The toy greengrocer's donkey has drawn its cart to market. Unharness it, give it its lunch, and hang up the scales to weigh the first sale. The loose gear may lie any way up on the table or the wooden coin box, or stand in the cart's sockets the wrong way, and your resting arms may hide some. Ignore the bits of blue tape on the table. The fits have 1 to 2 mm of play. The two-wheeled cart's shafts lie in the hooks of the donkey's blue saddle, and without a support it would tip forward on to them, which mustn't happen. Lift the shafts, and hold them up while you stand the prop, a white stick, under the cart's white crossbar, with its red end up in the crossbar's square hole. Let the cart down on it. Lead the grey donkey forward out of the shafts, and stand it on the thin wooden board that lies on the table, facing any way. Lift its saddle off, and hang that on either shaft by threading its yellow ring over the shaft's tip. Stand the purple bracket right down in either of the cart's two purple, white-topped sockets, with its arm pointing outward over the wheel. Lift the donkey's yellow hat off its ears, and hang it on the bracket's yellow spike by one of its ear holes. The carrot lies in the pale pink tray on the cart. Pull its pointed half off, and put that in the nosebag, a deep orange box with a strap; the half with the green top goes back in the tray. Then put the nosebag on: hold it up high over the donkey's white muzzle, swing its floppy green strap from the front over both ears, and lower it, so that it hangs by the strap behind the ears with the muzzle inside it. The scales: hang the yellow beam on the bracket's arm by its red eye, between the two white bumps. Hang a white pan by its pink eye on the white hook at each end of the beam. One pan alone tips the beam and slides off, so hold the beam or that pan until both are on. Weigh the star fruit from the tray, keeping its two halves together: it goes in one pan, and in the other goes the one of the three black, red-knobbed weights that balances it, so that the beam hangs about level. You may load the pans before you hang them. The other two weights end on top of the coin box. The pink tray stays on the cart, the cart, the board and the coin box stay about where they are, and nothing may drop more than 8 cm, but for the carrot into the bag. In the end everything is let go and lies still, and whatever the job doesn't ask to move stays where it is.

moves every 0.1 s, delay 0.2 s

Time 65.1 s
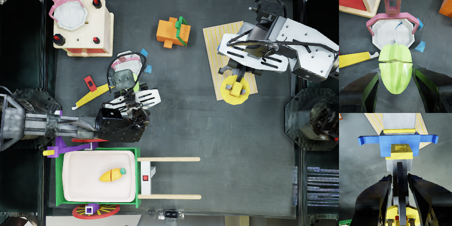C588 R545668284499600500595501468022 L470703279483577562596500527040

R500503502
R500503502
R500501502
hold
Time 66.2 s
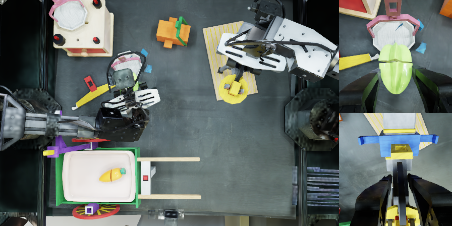C588 R544669285499600501595501467022 L469704281483576562596500526040

R502520497 L494514523
R502519497 L494515522
R503514497 L495515520
R503509496 L495514519
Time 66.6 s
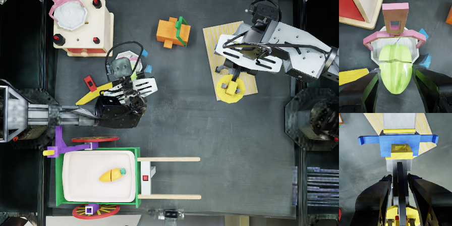C588 R544674285498600502594502467022 L467709289482576562596500527040

R503506496 L497509511
R503505496 L498505504
R504505496499499498517 L500502499
R503505496500499498517
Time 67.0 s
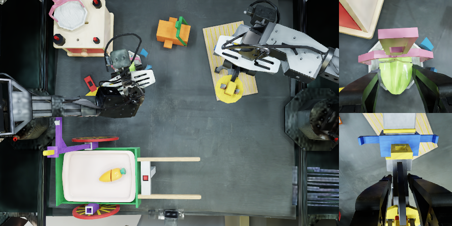C588 R544675286498600502594502467022 L466712294482576562596501527040

R503504497500499499512 L500501498
R502503497 L500501498
R501502499
hold
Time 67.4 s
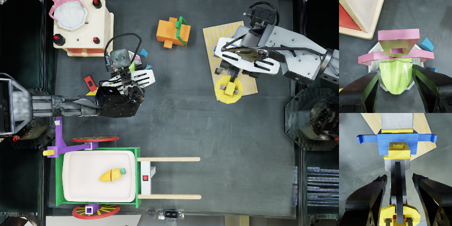C588 R545677285499600502594501467038 L465712294482576563596501527040

hold
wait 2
L500501498500500500515
L500500499500500500515
L500500499500500500512
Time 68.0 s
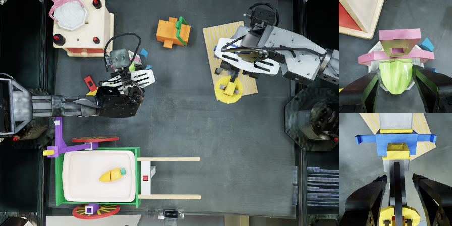C588 R545677285500600501594501467038 L465712294482576562596500527042

hold
hold
hold
hold
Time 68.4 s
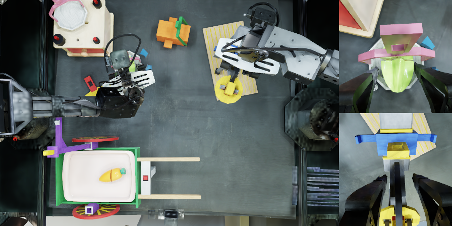C588 R545677285499600501594501467038 L465713294482576562596500527054

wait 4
R500489500 L503492494
R500478500 L504484488
R499467501500501501500 L508475481
R496461502 L511469478
R488457509502509509500 L514461481500503494500
R481455516504516515500 L516455486501505490500
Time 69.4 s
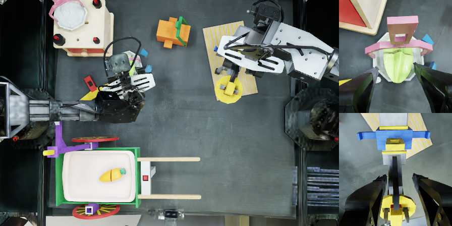C588 R545669284500600501594500467038 L466707289481575563596502527054

R476460523504522518500 L517450492501507488491
R474465525503524519500 L516448497502508488491
R475474525501524517500 L512452504503507489490
R476480524499523516500 L510457508503505491494
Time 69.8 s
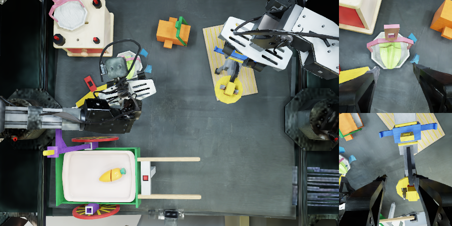C588 R538656290483598506583518447038 L470692285493576565597491521047

R478487523497523514500 L504463514504504494492
R478492523496523512500 L501466519504503496494
R478499524494524511500 L496470527505501498491
R476502526493526511500 L492473532505500500494
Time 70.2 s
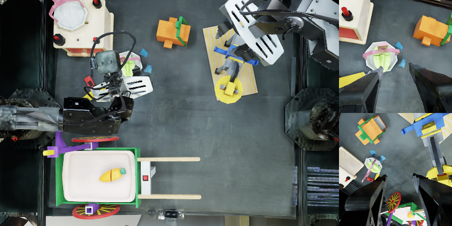C588 R531651296471595511563527427038 L471681288502574568598484515038

R478507526492525510500 L489479535505498502494
R479509524492523509500 L486483537505497503500
R478514525491522508500 L485488536505496503500
R478520527490523507500 L485491535504495503500
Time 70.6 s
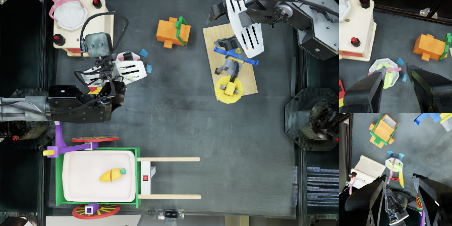C588 R523654304463592513530525408038 L467674299499570572598486515028

R479525528490523506500 L481497538503493505500
R480528527490521504500 L477501543502491507500
R480534527490519503500 L475506546502489508500
R481540527489519501500 L475509547501488508500
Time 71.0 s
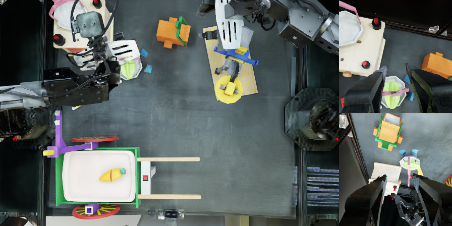C588 R516663311461591512502514401038 L459673312489567574597491523028

R484534523491515501500 L480507538501491506500
R488526518494512501500 L485505530501493504500
R492512513497507501500 L494502517501497502500
R495502508499503501500 L501499509
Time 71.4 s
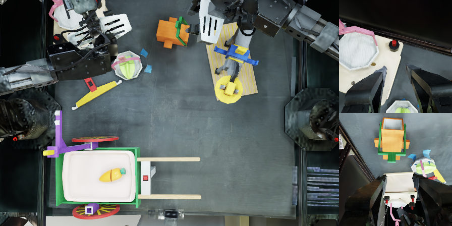C588 R511676318463593508484502401038 L450676325474565572594499535028

R497497506 L503499505
R499497505 L504498504
R499496505 L503498504
R499496506 L503498504
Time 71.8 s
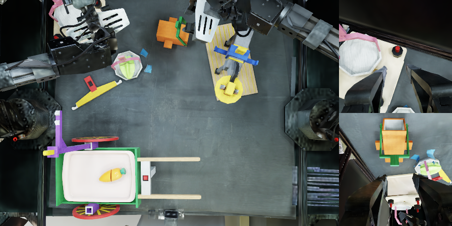C588 R510678319463593508482502402038 L449676326472564571593500536028

R499497504 L502499503
R499499502 L501499502
hold
hold
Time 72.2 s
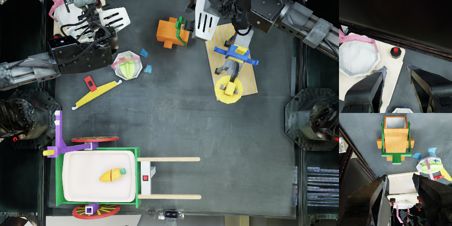C588 R510677320463592509481502402038 L450676327473564572593499536028

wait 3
L499499500500503500500
L499499500500506500500
L499499499500505500500
L497499499
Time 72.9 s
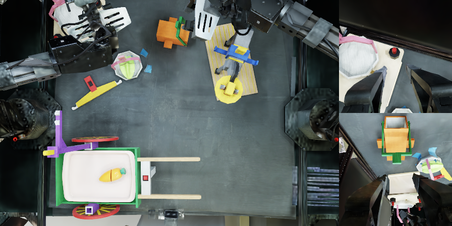C588 R510677320462592509481501402038 L451676327474564572594500534028

L497499498
L496499498
L496499498
L497499498
L498500499
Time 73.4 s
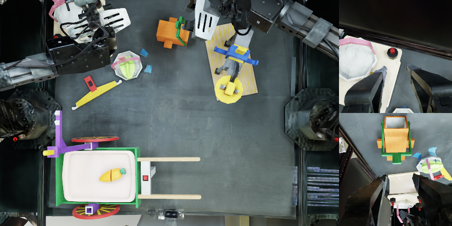C588 R510677320463592509481501402038 L451676327477564573595499531028

hold
hold
hold
hold
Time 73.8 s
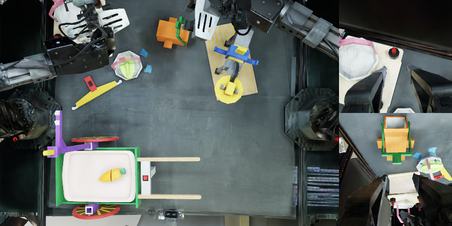C588 R510677320463592509481501402038 L450675327477564573595499531028

R497508501 L498506506500499500500
R493516503 L496512513
R490525504500501501500 L492520521499498501500
R487532503 L490525526499497501500
R488531500 L492524523
R491528498 L494521519
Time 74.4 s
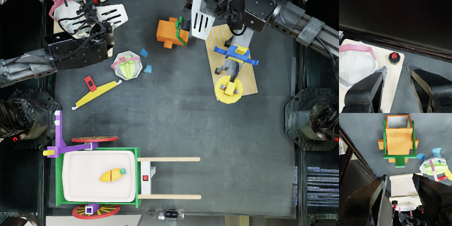C588 R507683323461592510479502402038 L448680333476564573595500532028

R494518495 L497514510
R497510494 L499509504
R500505494 L500505501
R500504495 L500506500
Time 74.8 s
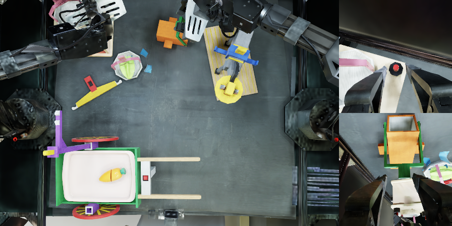C588 R504689324461592510479502402038 L447684338475564573595500532028

R500504494499499499494 L500505501500499500494
R500503495499499499494 L500505500500499500494
R500502497 L500504500
R501502499
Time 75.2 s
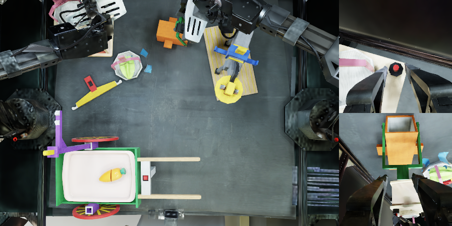C588 R504690323461592510479501402034 L447684338475564573594500533025

hold
hold
R500501499500500500493 L500499500500500500494
R500500499500500500493 L499500500500500500494
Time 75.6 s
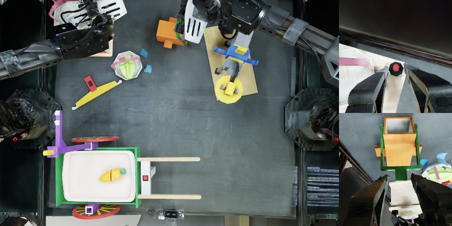C588 R504690322462592509479501402033 L447685338475564572594500533023

hold
hold
hold
hold
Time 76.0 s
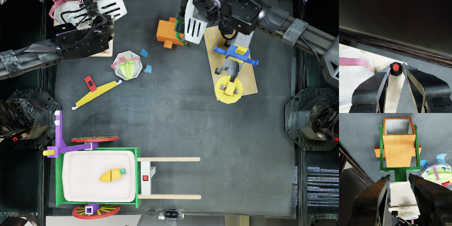C588 R504691322462592509479501402026 L447685338475564572594500533018

R500499500501500501482 L500499500500500500483
R500500500500500500482 L500499500500500500483
R500498500500500500491 L500499501500500500492
R500498501500500500492 L500499500500500500492
R500498500500499500492 L500499500500500500492
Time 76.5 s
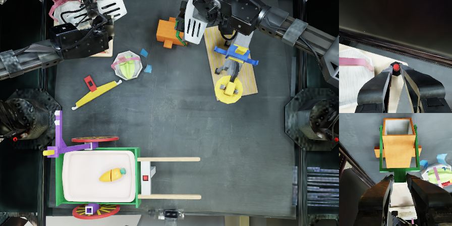C588 R504691322462592509479501402017 L447685338475564573594500533009

hold
hold
R499498501
hold
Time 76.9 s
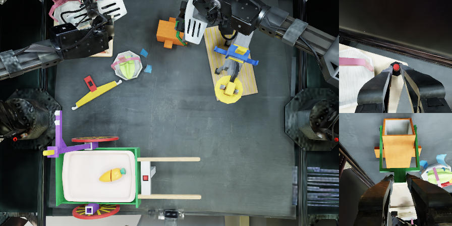C588 R505691322462592508480501402017 L447685338475564573594500533009

R499498501
hold
R499499502
R499499502
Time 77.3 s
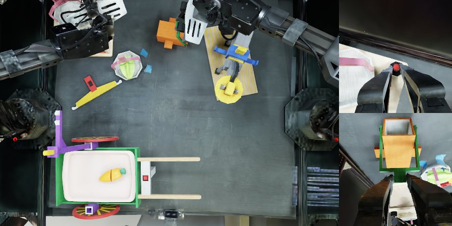C588 R504691322462592508480501402017 L447685338475564572594500533009

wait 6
R499492500 L502491498
R497482500 L504482496
R496475501 L504476490501499499492
R496470501 L503474483501497499492
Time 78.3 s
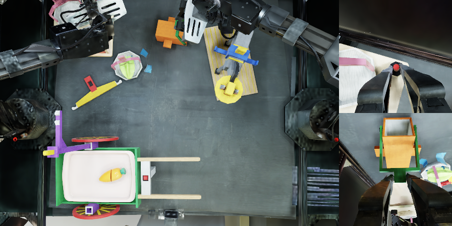C588 R504688322462592508481501402017 L446683337474564572594501534009

R494469500 L498476472501495499492
R492468500 L492480464501493499492
R490469500 L480487468501492499492
R487472500 L467495473500492500492
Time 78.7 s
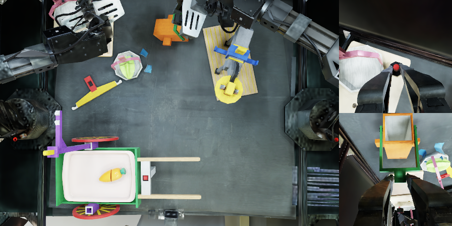C588 R502678323462592509481501402017 L445675330470564571592500540009

R488475500500499499490 L464500481500493501492
R490476499500497499490 L468503485500494501492
R504484495500486498490 L481504491500497501492
R517491493499477497490 L491503495
